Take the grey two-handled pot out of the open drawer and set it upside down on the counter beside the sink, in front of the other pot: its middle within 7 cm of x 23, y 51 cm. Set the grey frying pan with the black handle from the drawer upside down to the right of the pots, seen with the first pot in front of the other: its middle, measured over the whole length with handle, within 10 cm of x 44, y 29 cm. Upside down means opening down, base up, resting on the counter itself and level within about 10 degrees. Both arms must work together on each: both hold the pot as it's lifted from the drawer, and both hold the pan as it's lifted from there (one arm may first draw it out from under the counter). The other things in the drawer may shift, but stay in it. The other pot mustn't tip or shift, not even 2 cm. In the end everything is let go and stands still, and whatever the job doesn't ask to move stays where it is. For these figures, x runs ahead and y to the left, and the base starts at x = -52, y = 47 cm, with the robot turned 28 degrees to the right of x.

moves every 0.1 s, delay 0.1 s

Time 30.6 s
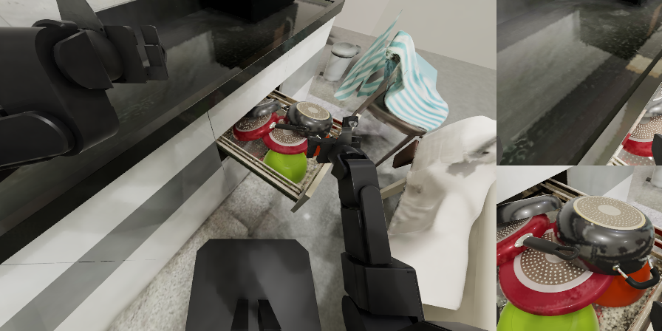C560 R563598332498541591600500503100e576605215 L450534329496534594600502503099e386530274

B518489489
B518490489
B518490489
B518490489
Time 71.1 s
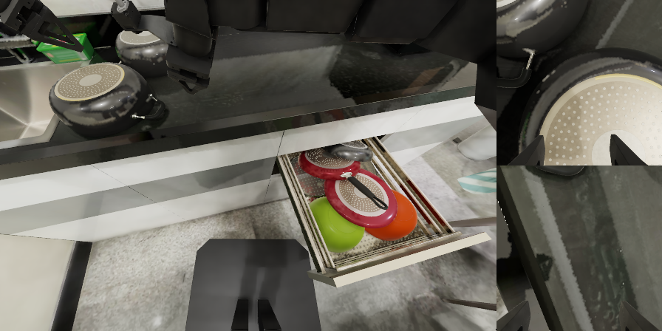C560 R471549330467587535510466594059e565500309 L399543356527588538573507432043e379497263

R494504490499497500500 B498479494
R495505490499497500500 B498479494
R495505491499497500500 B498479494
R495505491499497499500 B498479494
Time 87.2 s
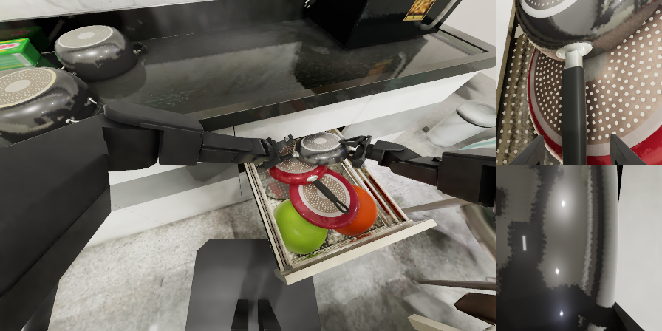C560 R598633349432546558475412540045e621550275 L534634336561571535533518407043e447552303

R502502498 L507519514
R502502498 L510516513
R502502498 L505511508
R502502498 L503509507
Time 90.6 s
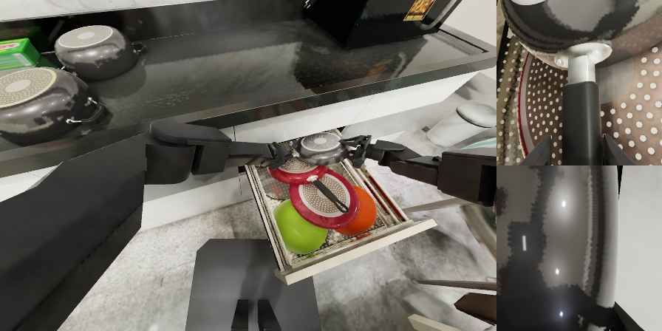C560 R598633349432546558474412539045e621550276 L542647342561570537534520408026e462560299

R500502497 L500502499500500501475
R501502498 L501502499500500501475
R501502498 L500502499500500501476
R501499494500500501490 L501498494
R501496490500501502490 L501494490500501502490
R502494482500501504490 L502489483499503503490
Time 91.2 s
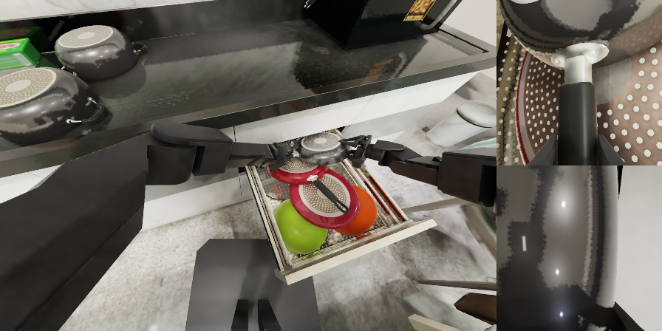C560 R598632349433546558474412540045e622550275 L542647342559571539535521409026e462560299

R503492476499501505490 L502483479499504503490
R503490475499501505490 L501480478499504502490
R502488476499502505490 L500478479500504502490
R500485478500501504490 L500476479500504501490
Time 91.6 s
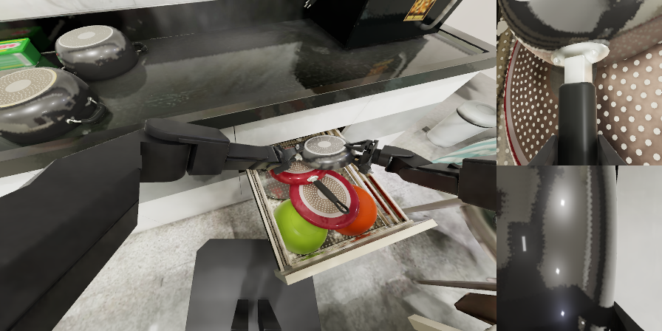C560 R600630340432544559478411541045e629546268 L544642334556575536532521408026e459559300

R499482479501501504490 L499475479500504501490
R499473476501501504490 L499467475501503501490
R499465472502500504490 L499458472502503501490
R499457472503500504490 L499451471502504499490
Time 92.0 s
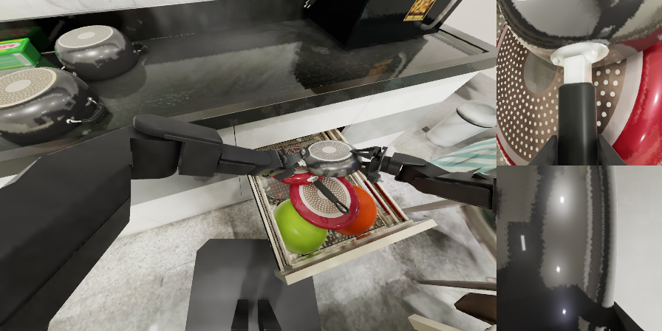C560 R601624328431543558481412543045e636538260 L544635322553578534530520407026e454557301

R497454475503500503490 L497447476503503499490e477483506
R495449481504500503490 L494444482504502499490e477481507
R495447483504500503490 L494443484503501497490
R493443486505500503490 L492439487504501498490
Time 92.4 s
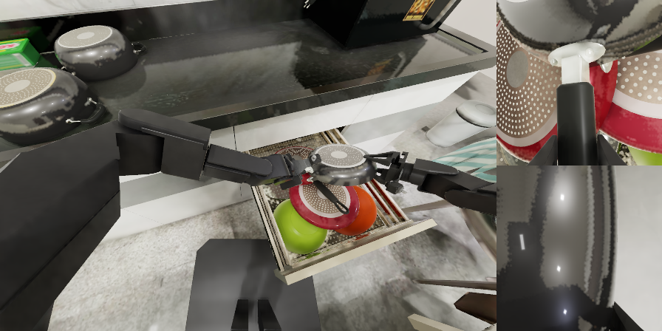C560 R600611315431543558482412544044e643526248 L544621309552579532528520406026e449553303

R492439488505500503490 L491436488504501498490
R491435489505500503490 L489432489504501498490
R490433489506499503490 L489429490505501498490
R489430490506499502490 L488427492505501497490
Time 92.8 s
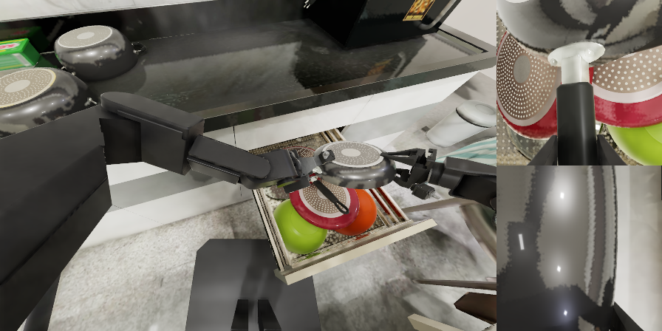C560 R598595308430542557483412545044e647514235 L541605301551580532527521406026e447546305

R489430491506500502490 L487427492505500497490
R487430492506499502490 L485427493504500498490
R487431494506499503490 L485427494504500498490
R484431501507499503490 L482426503506500498490
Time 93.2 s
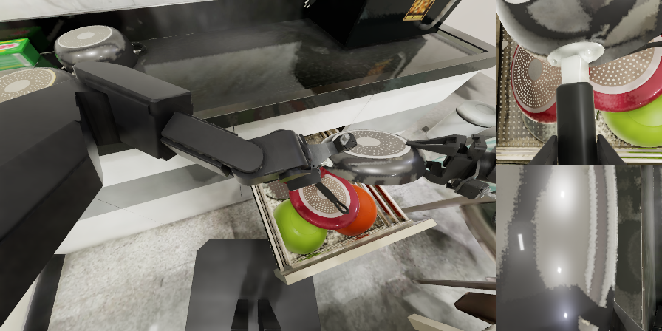C560 R595574302429541557484412544044e648503219 L538583295550580533527522406026e445534308

R481432506507499503490e495483475 L479427507506500498490
R475436518508498503490e498493492 L474431520506499499490e463452496
R472443526507498503490 L471437527506499500490
R469452539508497503490 L468446539507497500490
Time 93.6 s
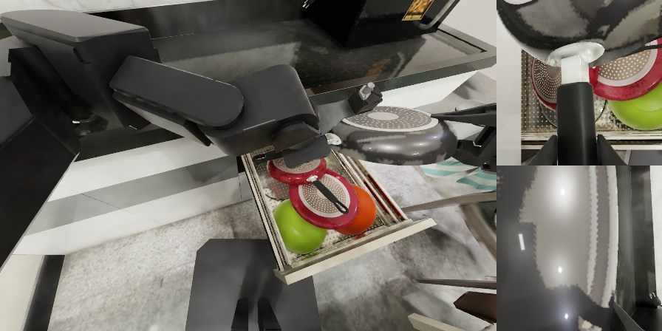C560 R587552304428538558488411543044e647500214 L530559298548581533526523406026e435518308

R468459547509497504490 L466451548508497501490
R470469553508498505490 L467460555507496501490
R472474555507498505490 L469465559507495500490
R473479557507498505490 L470470560507495500490
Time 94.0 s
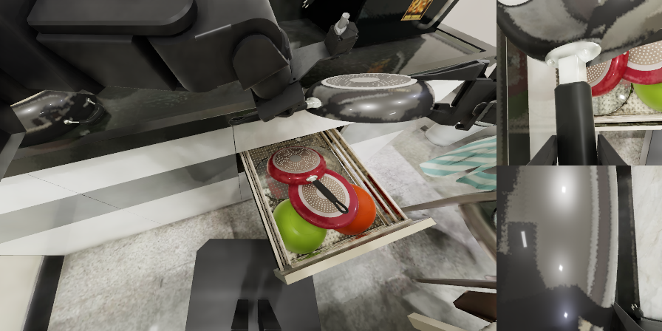C560 R577546320425533558490409539044e648508226 L520551313544582536524528407026e422510303

R473482557507498505490 L470473561507495501490
R474484558507499505490 L470475562507496501490
R474485558506499505490e483527553 L471476561507496501490
R473487557506499505490e479527552 L470477561506495501490
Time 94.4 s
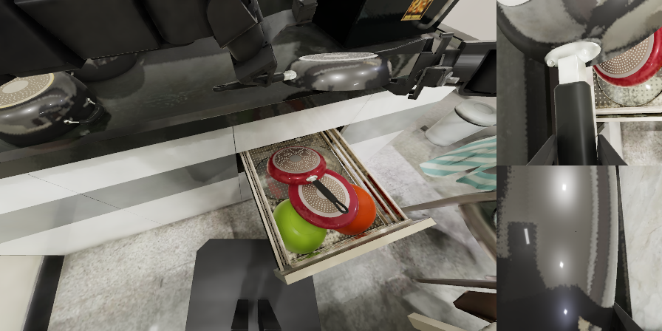C560 R568546341423528558493407536044e644517248 L510549333541582539524532408026e414506299

R473488557506499506490 L470478560506496502490
R474488556505499506490 L470480560506496501490
R473486557506499506490 L470477560506496501490
R476483552506499506490 L473474555506496501490
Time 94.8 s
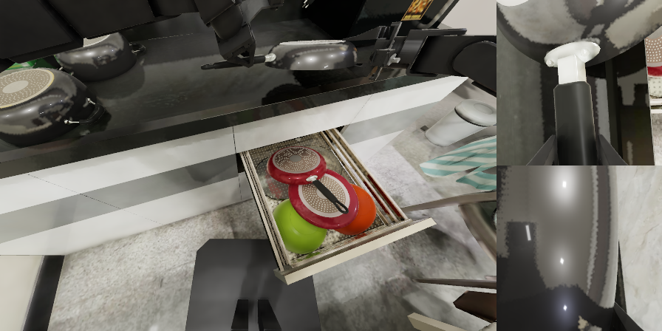C560 R557548365421522557497406533044e633526270 L499549355537583542524535409026e414504299

R480484547505500505490 L477475550506496502490
R485483536505500504490 L484476540506496501490
R488481529505500504490 L487476533506496500490
R491481519504500503490 L491476523505498499490
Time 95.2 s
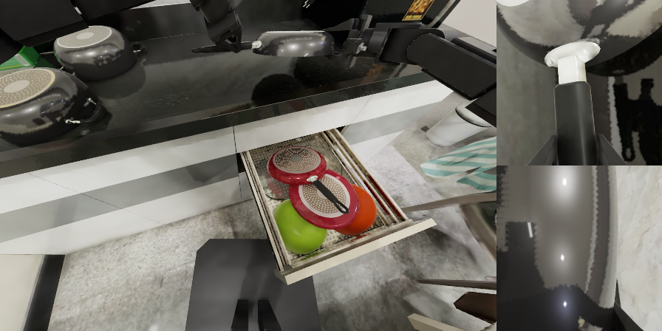C560 R550549379420519557500405531044e623529282 L493549369533584544525537410026e416502300

R493480513504500503490e491503508 L492475517505498500490
R495479507504500503490e496502503 L495474512505498500490
R496480504504500503490 L496473509506498499490
R496482501503499504490 L497476508505499499490
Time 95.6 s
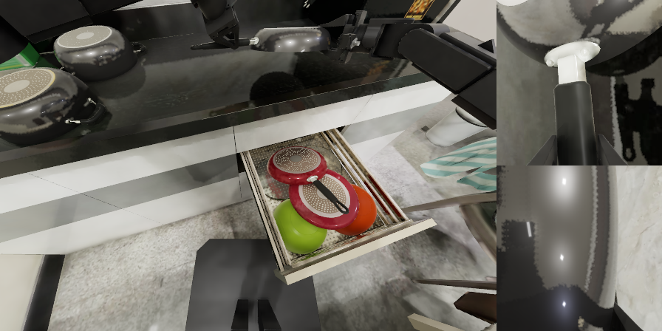C560 R550549382420519557499405530044e620529284 L492548371533583544525537411026e417501300

R496482501503499504490 L497476507505499499490
R496482501503499504490 L496476507505499499490
R496482501503499504490 L496477507505499499490
R496482501503500503490 L496476507505499499490
R496483501503500503490 L496476507505499499490
R495482500503499504490 L496476507505498499490
R495482500503499504490 L496476507505498499490
R495482501503499504490 L496476506505499499490
R496482501503499503490 L496477506505499499490
R496482501503500503490 L496477506505499499490
R496482501503500504490 L497476506505499499490
R495481500504499504490 L497477506504499499490
R495482500503499504490 L497477506504499499490
R495483500503499503490 L496476506504499499490
R495482501503499503490 L496476507505498499490
R500500500500500500490 L500500500500500500490 B500500500
R500500500 L500500500
R499497500 L499496502
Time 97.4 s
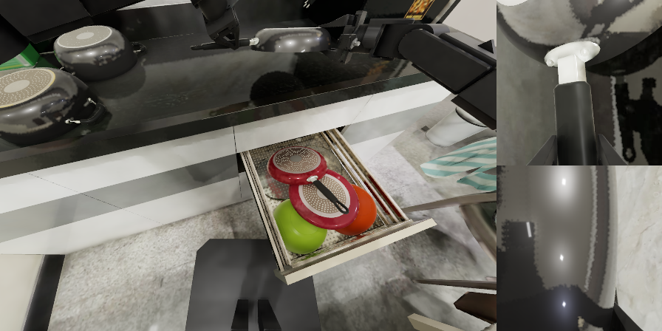C560 R550551382420520557499405532044e620530284 L493551371533584543525537410026e418502301

R499490501 L499489503
R499485502503500502490 L498483504503499499490
R499485502503500502490 L499483504503499499490
R499485502503500502490 L498483504503499499490
R499469502503500502490 L498468503503500499490
R499454501503500502490 L498453503503500499490
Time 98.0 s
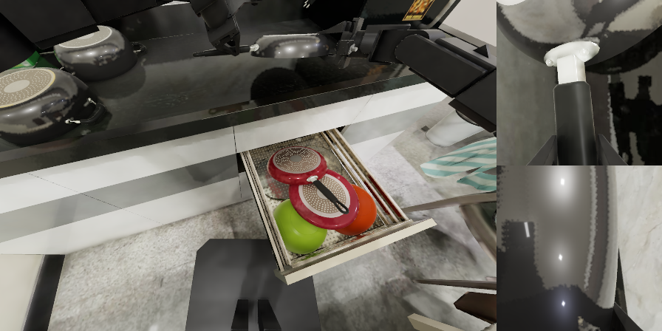C560 R550552381420522556498406534044e620530284 L493552371533585542525535410026e418502301

R499457502505500502490 L498453506505500499490
R501468502506500502490 L500461506507500499490
R501483500503500502490 L500475504505499499490
R500485499503499502490 L500479503503500499490
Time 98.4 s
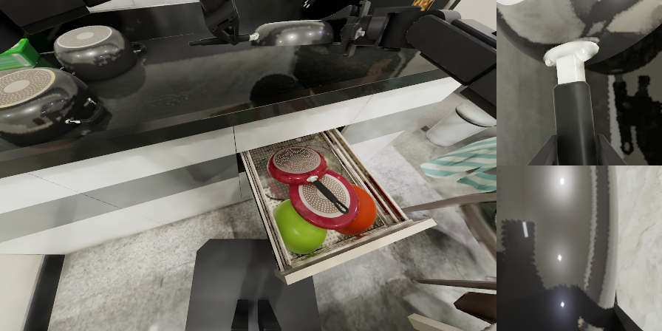C560 R550545382420522557498406533044e621527285 L492546371532585542525535410026e418499300

R500485499503499502490 L500479502503500499490
R500486500502500502490 L499479504504499499490
R500486500503500502490 L499479504504499499490
R500487500503500502490 L499479503504500499490
R499486499502499502490 L499479503504500499490
R499485500503499502490 L499479503504500499490
R500486500503500502490 L499479503504500499490
R500487500 L499479503503499498490
R500486500502500502490 L499479503504499498490
R499486500502500502490 L498479503504500499490
R499486499503499502490 L499479502503500499490
R500500500500500500490 L500500500500500500490
R500500500 L500500500
R500494501 L500497500
R499491501 L500490502
R499488501503500502490 L500487502
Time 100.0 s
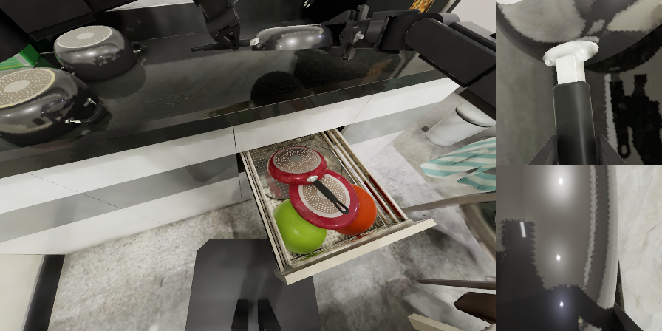C560 R550548381421524556497406535044e621527285 L493549370532586540525534409026e419501301

R499487501503500502490 L499487502
R499487502503500502490 L499487502
R499486502503500502490 L499487502 B504501506
R499487501503500502490 L499487502 B508503511
R499487501503500502490 L499487502 B511504516
R499487501503500502490 L499487502 B514505518
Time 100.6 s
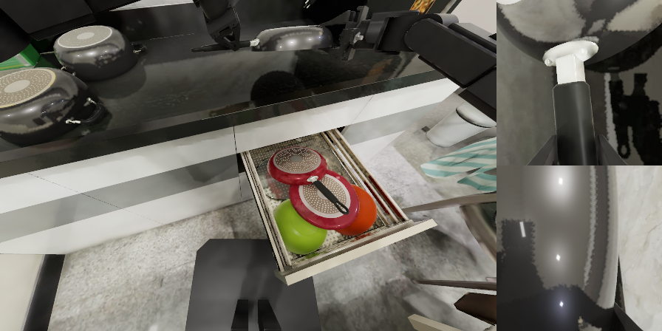C560 R550548381421524556497406535044e620527285 L493549370532586540525534409026e418501301

R499486502503500502490 L499487502 B515506520
R499486502503500502490 L499488502 B516506521
R499491500 L500490501 B516507520
R499492500 L500492501 B516507520
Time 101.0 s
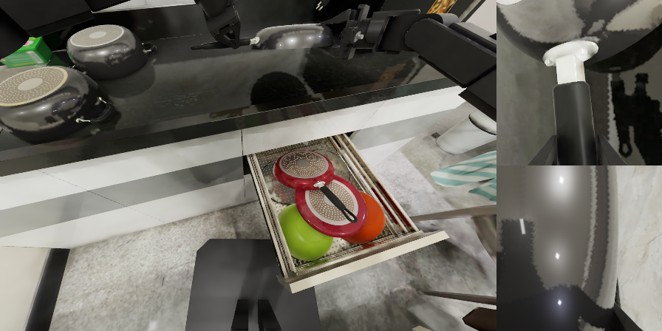C560 R550547381421522557497406534044e621527284 L493548370532585541525535409026e419500301

R499493500 L499494501 B516507520
R499493500 L499495501 B516506520
R499492500 L499495501 B516506520
R499494500 L499495501 B515506520
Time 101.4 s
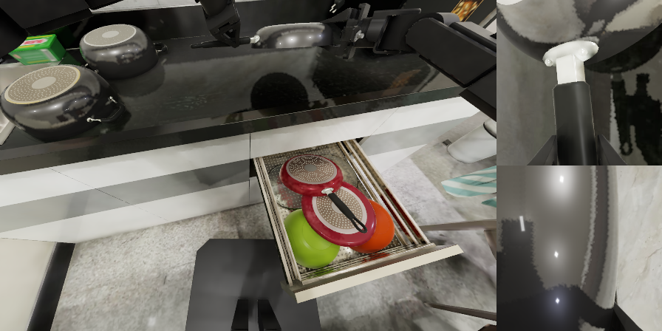C560 R550547381421522557498406533044e621527284 L493547371532585541525535410026e419500301

R499495500 L500495501 B515506519
R499495500 L499495501 B515506519
R499496500 L499496501 B516506519
R499496500 L499496501 B516506519
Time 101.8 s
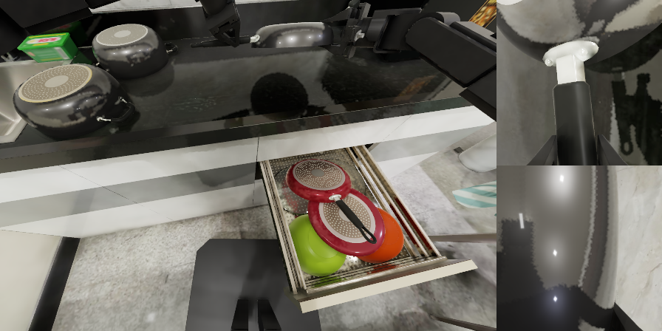C560 R550546381421522557498406533044e621527284 L493547371532585542525535410026e419499301

R499496500 L499496501 B516506520
R499496500 L499496501 B516506520
R499496500 L499497501 B516506520
R499497499 L499498501 B516506520
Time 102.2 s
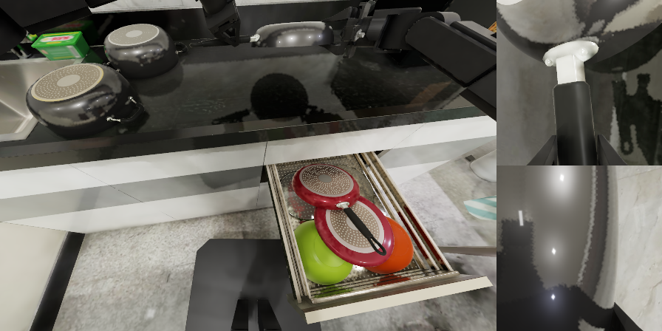C560 R550546382421522557498406533044e621527284 L493546371532585542525535410026e419499301

R499498499 B516506519
B516506519
B516506519
B516506520
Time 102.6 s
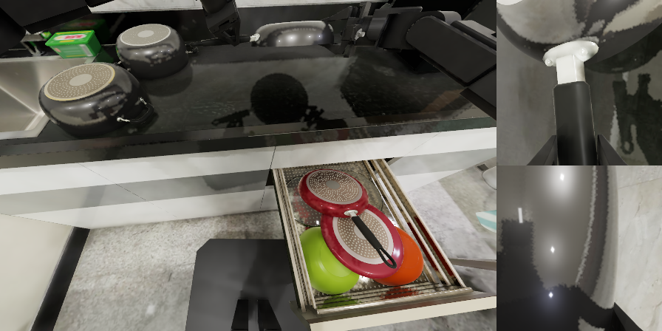C560 R550546382421521557498406533044e621527284 L493546371532585542525535410026e419499301

B516506520
B516506520
B516506520
B516506519
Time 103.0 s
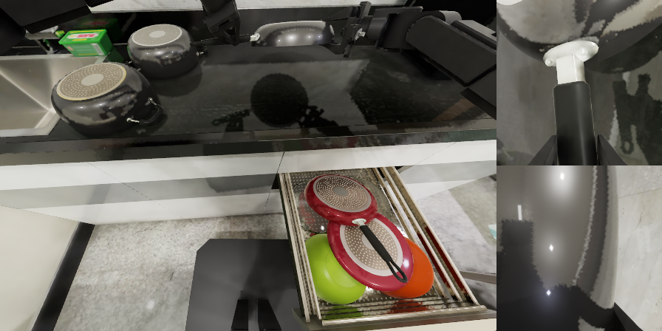C560 R550546382421521557498406533044e621527284 L493546371532585542525535410026e419499301

B516506520
B516506520
B516506520
B516506520
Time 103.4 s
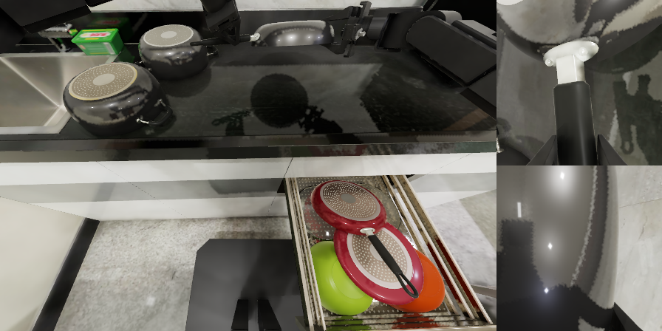C560 R550545382421521557498405533044e621527284 L493546371532585542525535410026e419499301

B516506519
B516506519
B516506519
B516506520
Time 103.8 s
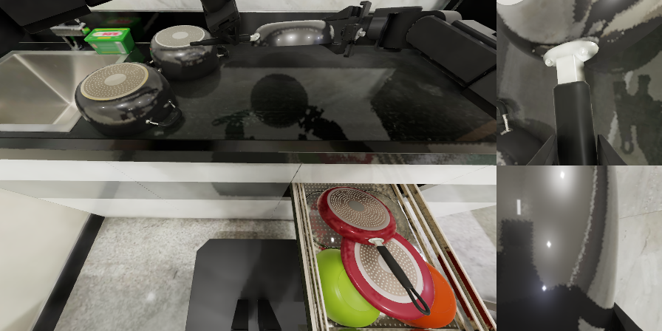C560 R550545382421521557498405533044e621527284 L493546371532585542525535410026e419499301

B516506520
B516506520
B516506520
B512504514
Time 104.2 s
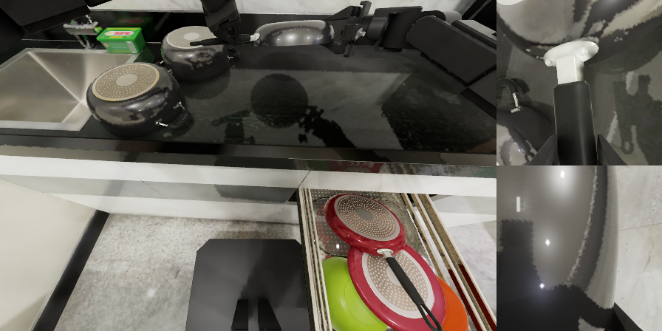C560 R550545382421521557498405533044e621527284 L493546371532585542525535410026e419499301

B508503508
hold
hold
hold
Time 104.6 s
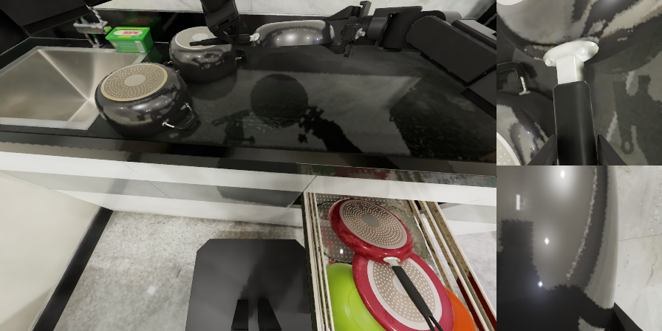C560 R550545381421521557498405533044e621528284 L493546371532585542525535410026e419499301

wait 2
R498514504501498504490 L499507500501499504490
R496528508503497508490 L498514501503497508490
R495531508501498505490 L499515499502498508490
R499534505498500501504 L502521498500500504490
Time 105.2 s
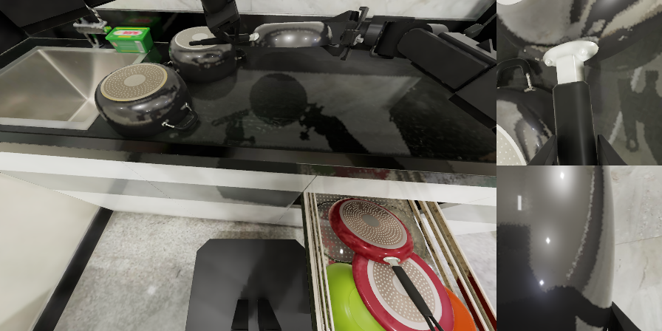C560 R549548383417512555505404528042e619530285 L492547371527585545525539411026e419499301

R501530504 L505524498500501503490
R501530503499501500507 L505526497
R501530502 L505527495
R502522501498501498509 L506523494
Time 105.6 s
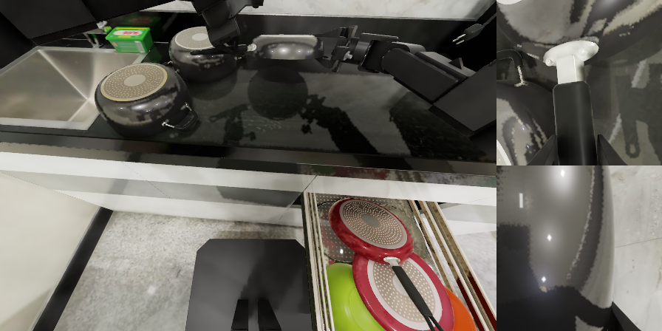C560 R548555384416510554507404528042e617535286 L491553371524585546525541412026e419501301

R502517502 L506519494
R501514502499501499514 L505518494
R501514502 L505518493
R500509500499499495524 L505522490500501501477
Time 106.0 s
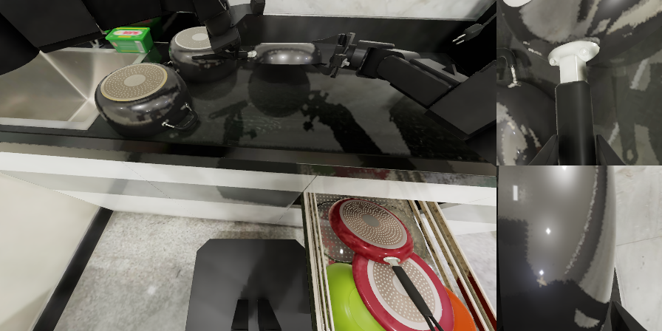C560 R550559384417511555506404529054e617535287 L491556371524585547525542413025e418504301

R497507497498496490518 L505525488503501501477
R498508495498496487510 L505532484504502501477
R498503495499496486500 L505534483504502500490
R497509493498495486500 L506534483504503500490
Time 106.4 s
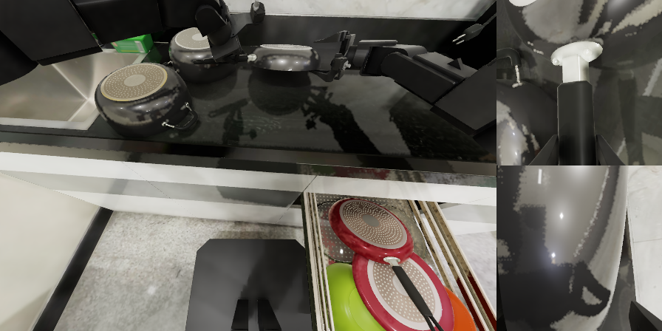C560 R552563383419525553491406532072e617533287 L491558371524579556527550418024e416506301

R493511491499495486500 L506534483504503501490
R493511492499496487500 L507534483503502501490
R493509492498496488500 L507534483502502501490
R498503493499497493500 L506534483502503501490
